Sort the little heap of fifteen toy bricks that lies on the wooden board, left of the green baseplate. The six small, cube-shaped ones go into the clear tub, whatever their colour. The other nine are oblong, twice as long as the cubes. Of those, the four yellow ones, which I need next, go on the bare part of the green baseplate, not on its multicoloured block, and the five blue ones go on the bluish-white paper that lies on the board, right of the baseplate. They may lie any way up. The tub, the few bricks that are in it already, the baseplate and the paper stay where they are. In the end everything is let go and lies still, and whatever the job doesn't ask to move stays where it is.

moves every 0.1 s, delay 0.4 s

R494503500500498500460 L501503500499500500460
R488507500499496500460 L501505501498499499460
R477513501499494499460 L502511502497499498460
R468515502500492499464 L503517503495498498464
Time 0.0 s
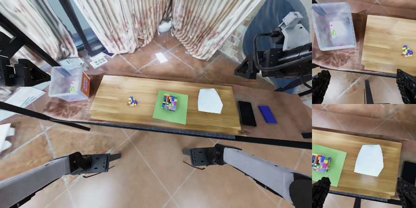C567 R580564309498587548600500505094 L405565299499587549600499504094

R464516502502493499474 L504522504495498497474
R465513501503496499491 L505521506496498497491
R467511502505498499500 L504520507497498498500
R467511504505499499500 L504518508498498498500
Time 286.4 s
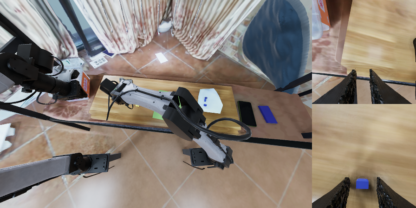C567 R463638322497588548599498511040 L415608306510597523598486514021

R496481501
R496485501
R497489501
R498491500
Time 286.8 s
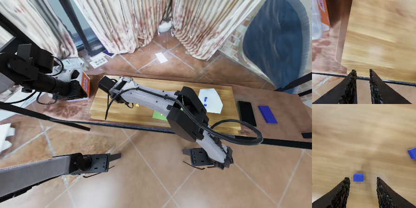C567 R465633321497588548599497511040 L415608306510597523598486514021

R499491499
R500491499
R500492499
R500492499
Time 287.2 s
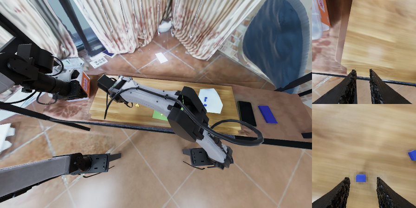C567 R464632322496587548599499511040 L415608306510597523598486514021

R500492499
R500492499
R500492499
R500492499
R501493499
R502497498
R502499498
R501498499
R501498499
R501498499
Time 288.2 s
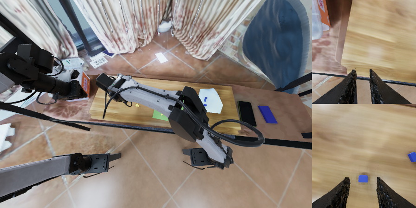C567 R463630322495587549599500511040 L415608306510597523598486514021

R500498499
R500498499
R500498499
R500498499
R500498499
R500498499
R500498499
R500498499
R500498500
R500498500
R499504500500500501492
R498509501500500501492
R499510501500500500495
R499513500
R499517501
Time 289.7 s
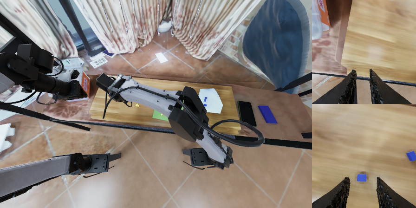C567 R463630322496587548599499511038 L415608306510597523598486514021

R499517501
R499520501
R499521501
R499521501
R498521501
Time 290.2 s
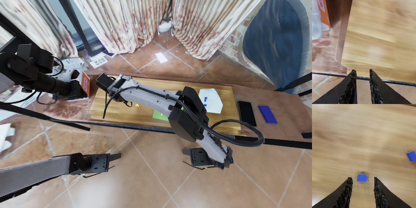C567 R463630322496587548599499511033 L415608306510597523598486514021

R498521501
R498520502
R498518501
R498515501
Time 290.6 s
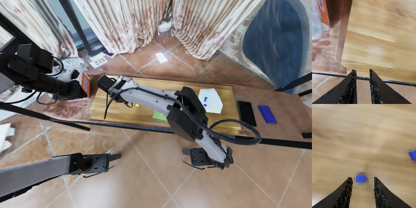C567 R464633322496588548599498511033 L415608306510597523598486514021

R498513501
R498513501
R499513501
R499513501
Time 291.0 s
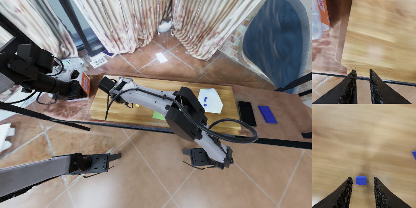C567 R464635322496588548599498511033 L415608306510597523598486514021

R499513501
R499513501
R499513501
R499513501
R499513501
R499513501
R499513501
R499512500
R499507500
R499502501
hold
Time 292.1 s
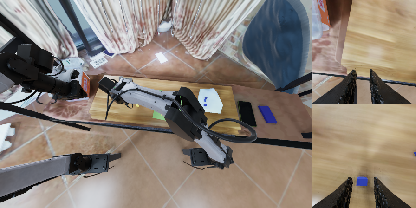C567 R463636322496587548599499511033 L415608306510597523598486514021

hold
hold
hold
R500501500499500500478
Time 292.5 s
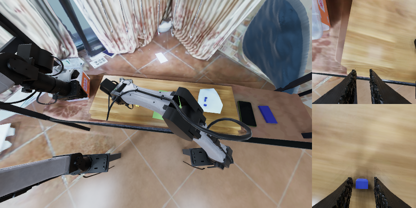C567 R463638322496587548599498510033 L415608306510597523598486514021

R500500500499500500478
R500500500500500500489
hold
hold
hold
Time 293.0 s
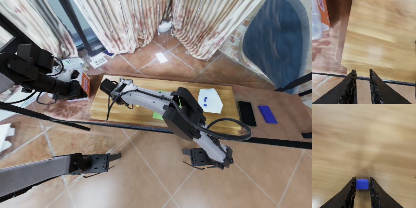C567 R463638322496587548599499510018 L415608306510597523598486514021

R500500500499500500507
hold
R500493500
R500487499
R501473499
R502459499
R515455499
R530457496
R539459493
R543455497500500502490
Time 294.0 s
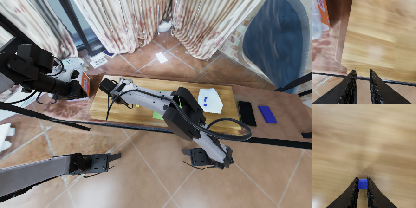C567 R463636322496587549599499511014 L415608306510597523598486514021

R541454500502500504490
R540460500502499505504
R537464500502498506500
R536467501502498506500
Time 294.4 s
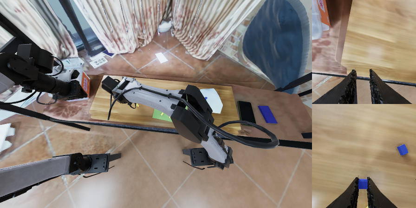C567 R469633320500588547599495510014 L415608306510597523598486514021

R535467501502498507500
R534468501503497507500
R535470500503497507500
R534472500503497507500
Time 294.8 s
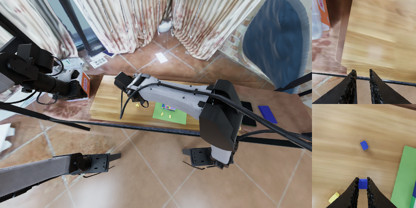C567 R487627319503589546599492507014 L415608306510597523598486514021

R534474500502497507500
R535475500502496507500
R535477499502496507500
R535478499503496506500
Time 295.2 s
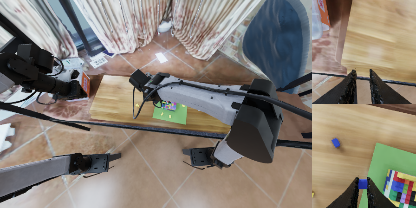C567 R501624319504589546599492506014 L415608306510597523598486514021

R534479499503496506500
R533481499503496506500
R534482499503496506500
R535482499503495506500
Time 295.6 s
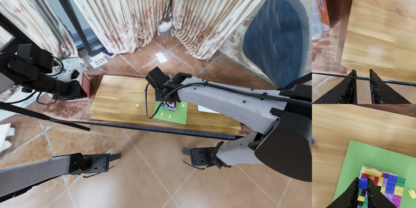C567 R516622318504589545600493505014 L415608306510597523598486514021

R534482499504495506500
R533483500504495506500
R533485500504494505500
R532487500504494505500
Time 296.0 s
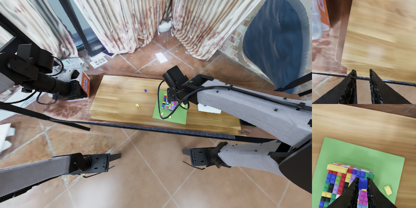C567 R529622317505589545600493504014 L415608306510597523598486514021

R532489499504494505500
R532490500504493505500
R531491501505493505500
R531492501506493505500
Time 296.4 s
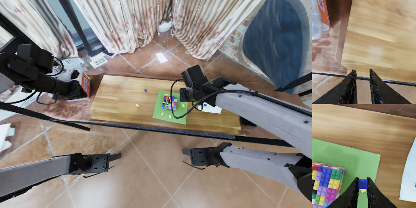C567 R546621316505590544600494502014 L415608306510597523598486514021

R530493501506492505500
R529493503506492504500
R529495504507492504500
R528498505508491504500
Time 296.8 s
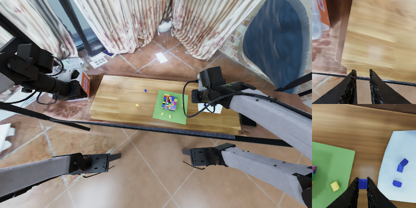C567 R560623315505590542600494500014 L415608306510597523598486514021

R527499505508491503500
R513493508509491503500
R507495511509491503500
R504500510508492503500
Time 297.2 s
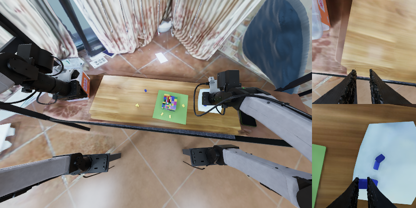C567 R575627313505591541600495499014 L415608306510597523598486514021

R506504508507493503500
R506505508506494503500
R502500510507494502500
R499498511507495502500
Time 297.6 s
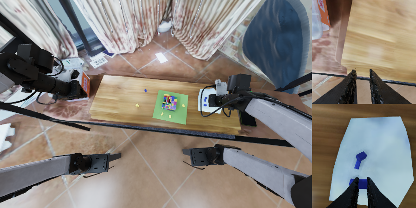C567 R583630312504591542600495501014 L415608306510597523598486514021

R497497510507495502500
R498499509506496503500
R499500508506496503500
R499500508506496503500
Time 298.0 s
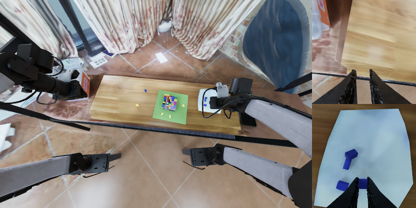C567 R586634312503591542600496502014 L415608306510597523598486514021

R498499509506496503500
R497496509506496503500
R496495508506496503500
R496495506505496502500
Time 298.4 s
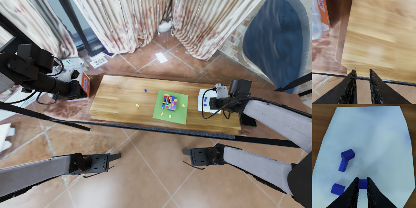C567 R587637312503591542600495502014 L415608306510597523598486514021

R496495506504496502500
R496494506504497502500
R496495506504497503500
R496495506504497503500
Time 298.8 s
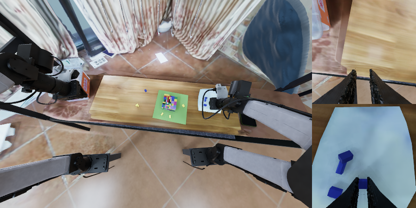C567 R587637313503590544600496503014 L415608306510597523598486514021

R496495506504497503500
R495494506504497502500
R495494506504497502500
R496495505504497502500
R496495505504497502500
R496495504503497502500
R496495504503497502500
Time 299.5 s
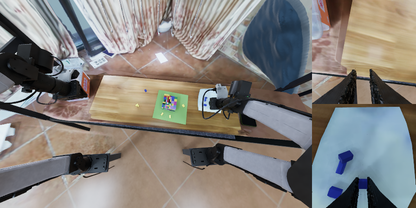C567 R587637313502590544600496503014 L415608306510597523598486514021

R496495504503497502500
R496495504503497502500
R496495504503498502500
R496495504503498502500
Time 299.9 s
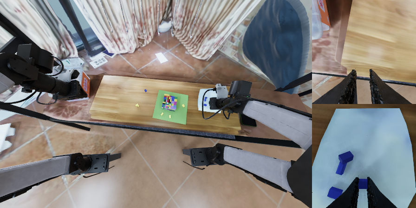C567 R587637313502589545600496504014 L415608306510597523598486514021

R496495503503498502500
R496495504503498502500
R496495504503498503500
R496495504503498503500
R496495504503498502500
R496495504503498502500
R496495504503498502500
R496495504503498502500
R496495504503498502514
R496495503503498502511
R496496503503498502507
R497496502502498501500
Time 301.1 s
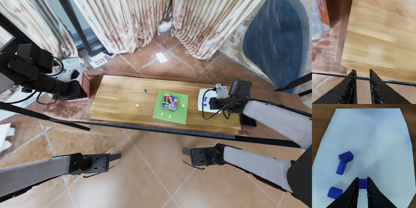C567 R587637313502589545600496504014 L415608306510597523598486514021

R498496502
R498496502
R498487502
R498479502
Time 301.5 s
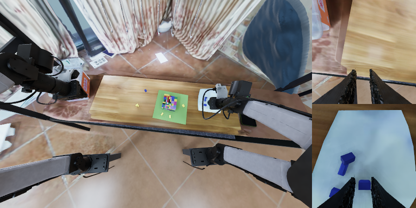C567 R587637314501589546600497505025 L415608306510597523598486514021

R491465503
R484452505
R472453508501498500500
R463464506498497500500
R461477501494498500500
R463482499493499499500
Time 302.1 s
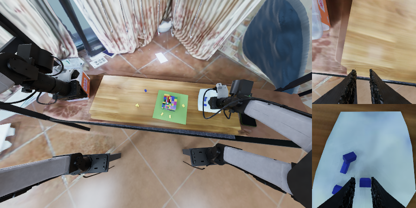C567 R586634314500589546600497506025 L415608306510597523598486514021

R464483501493500498500
R464486502493500498500
R464488503493501498511
R465489503493501498511
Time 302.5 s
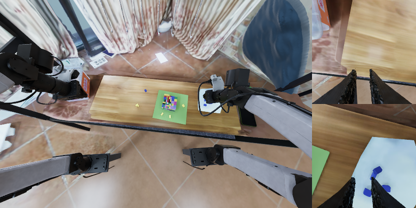C567 R573624318495588547599498516025 L415608306510597523598486514021

R465488504493500497506
R465489504494500497500
R465490504494500497500
R465491503494500497500
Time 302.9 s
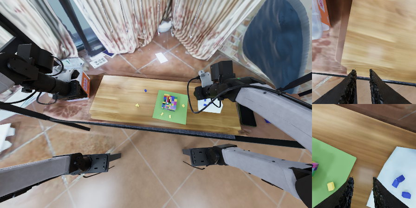C567 R560621320492590542597498522029 L415608306510597523598486514021

R464492504494500496500
R464493504494499496500
R464494503494499496500
R465495502494499496500
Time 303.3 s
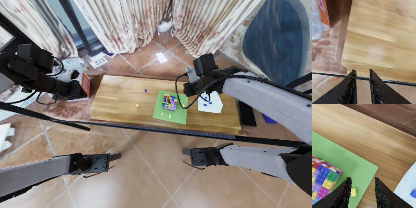C567 R544619323490593536596499529035 L415608306510597523598486514021

R465495502494499496500
R465495503494498496500
R465496503494498495500
R465498502493498495500
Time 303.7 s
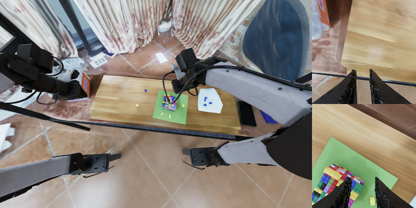C567 R530619326489594531593499536035 L415608306510597523598486514021

R465499500493497495500
R467504499493497495500
R467508498493497495500
R468511497492497495500
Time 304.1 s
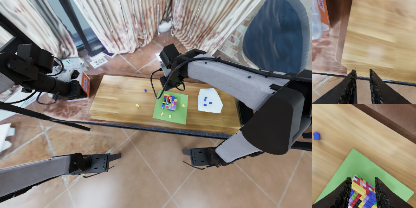C567 R515619329488596527591500541035 L415608306510597523598486514021

R470513496492497495500
R476513495492497496500
R482511493492497496500
R487509492493498496500
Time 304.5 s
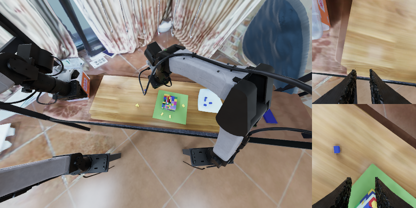C567 R501621333488597523588500547035 L415608306510597523598486514021

R492505492494498497500
R494504490495499497500
R495503491495499497500
R494504492496500497500
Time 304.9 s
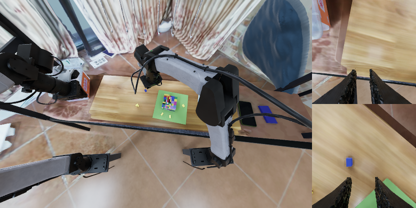C567 R493626335489597519586500551035 L415608306510597523598486514021

R493505492496500497500
R495505491496500497500
R494504492496501497500
R495504492497501498500
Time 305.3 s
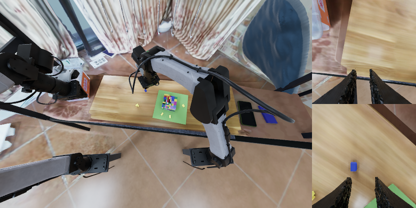C567 R489628336489598517585500552035 L415608306510597523598486514021

R497502492497502498500
R500501491497502497500
R501501492497502497500
R501501493497502498500
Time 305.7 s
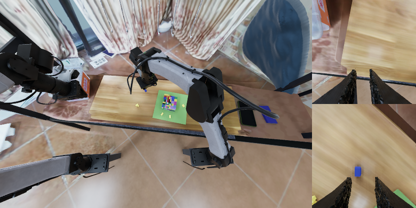C567 R487630336489598516585500553035 L415608306510597523598486514021

R501500493497502498500
R501499492497502498500
R501499493497501498500
R501499493497501498500
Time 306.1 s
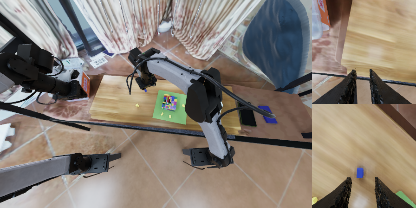C567 R486630335489598516585500553035 L415608306510597523598486514021

R501499493497501498500
R501499493497501498500
R501499493497501498500
R501500493497501498500
R502501493498501498500
R502501495
R502501497
R502501497
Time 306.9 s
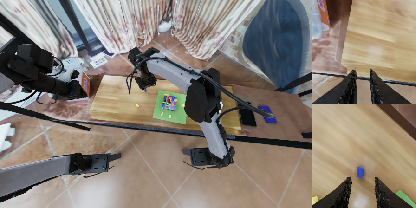C567 R486630335490598516585500553035 L415608306510597523598486514021

R502501498
R502501498
R502501498
R502501498
R502501498
R501501498
R502501498
R501501498
R501501498
R500507498499501499492
R499512497499501499492
R499513497499501499495
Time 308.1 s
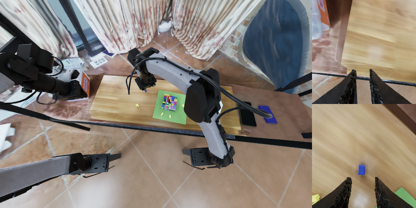C567 R486630334491598515585500553035 L415608306510597523598486514021

R499515497
R500516498
R500517500
R499517502
R498515502
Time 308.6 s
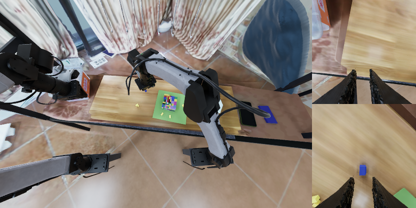C567 R486631333491599514585500552028 L415608306510597523598486514021

R497514503
R497515503
R497514503
R498512502
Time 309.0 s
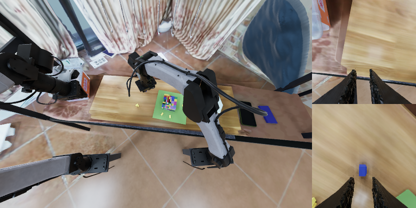C567 R486634332493599512585500552028 L415608306510597523598486514021

R498509502
R498507502
R498506502
R498506502
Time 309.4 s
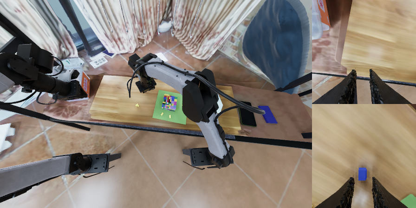C567 R486637332493599512585500552028 L415608306510597523598486514021

R498506502
R498506502
R498506502
R498506502
R499506501
R500505500
R500503500
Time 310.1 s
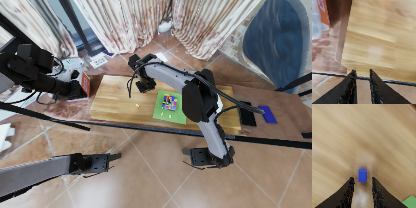C567 R486637333493599512585500552028 L415608306510597523598486514021

hold
hold
R499500501501500501480 L504501500499503501478
R499500501501500501480 L507502499499506501478
